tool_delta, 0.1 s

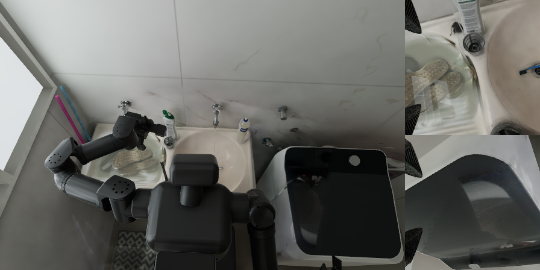R 614 1288 57, 42 53 74, 32 -85 42, 72. L -271 1126 611, 4 99 15, -26 15 -95, 95. Camera 1363, 1 87 50, 100 -1 0

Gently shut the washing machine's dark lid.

done
